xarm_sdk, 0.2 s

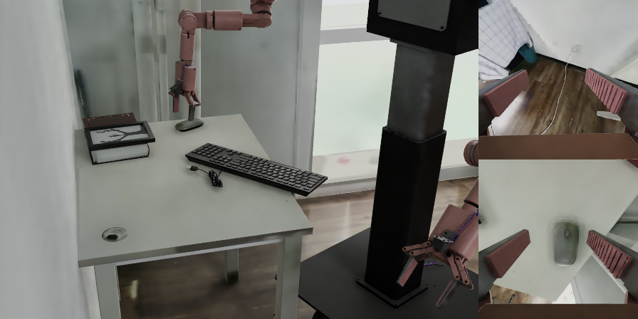R 370 -685 58, 9 -3 -100, 5 -100 4, 81. L 572 453 117, 74 3 -67, 1 -100 -3, 81. Base. Head 0 52. Camera 1391 951 867, -55 -70 -45, -79 61 0
right.set_servo_cartesian([369.5, -685.5, 58.2, 177.9, -5.3, 3.3])
right.set_gripper_position(850)
left.set_servo_cartesian([572.0, 452.9, 117.1, -177.8, -47.7, -1.0])
left.set_gripper_position(850)
base.move(0.0, 0.0, 0.0)
head.move(0.0, 51.6)

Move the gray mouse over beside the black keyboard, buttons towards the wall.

right.set_servo_cartesian([346.6, -704.5, 77.9, 179.7, -1.1, 3.2])
left.set_servo_cartesian([572.0, 452.9, 117.1, -177.9, -47.7, -0.9])
base.move(-0.2, -0.2, 0.0)
